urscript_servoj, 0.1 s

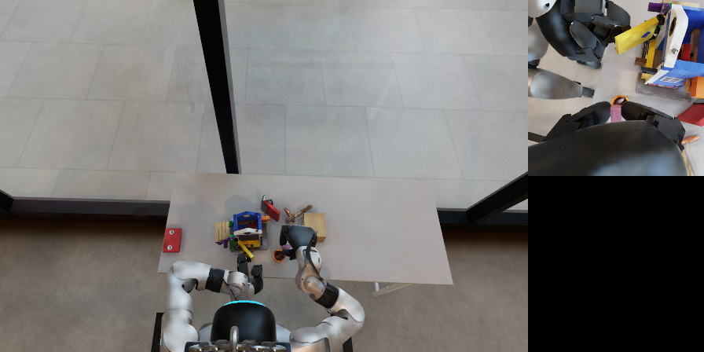R joints -29 -47 33 -39 -41 64 49, 274 -106 154, -14 43 -89, 97 24 -3, 11, tips -19 80 126, -19 96 121, -51 43 53. L joints -65 21 -88 -17 92 -64 -53, 253 27 110, 98 20 0, -1 1 -100, 23, tips 19 66 126, 15 91 124, 47 33 51. Camera 31 -30 1110, 45 -1 -89, 0 -100 2
servoj([-0.5114, -0.8256, 0.5831, -0.6753, -0.7194, 1.1170, 0.8638]) # right
rq_move(227) # right
set_thumb([-0.019, 0.080, 0.126]) # right
set_index([-0.019, 0.096, 0.121]) # right
set_middle([-0.051, 0.043, 0.053]) # right
servoj([-1.1310, 0.3602, -1.5392, -0.2945, 1.6010, -1.1166, -0.9336]) # left
rq_move(195) # left
set_thumb([0.019, 0.066, 0.126]) # left
set_index([0.015, 0.091, 0.124]) # left
set_middle([0.047, 0.033, 0.051]) # left

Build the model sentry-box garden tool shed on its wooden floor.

servoj([-0.7020, -0.7973, 0.6908, -0.7278, -0.7266, 1.1148, 0.9905]) # right
rq_move(255) # right
set_index([-0.019, 0.097, 0.121]) # right
servoj([-1.1316, 0.3603, -1.5381, -0.2947, 1.6010, -1.1171, -0.9336]) # left
rq_move(255) # left
set_thumb([0.019, 0.066, 0.125]) # left
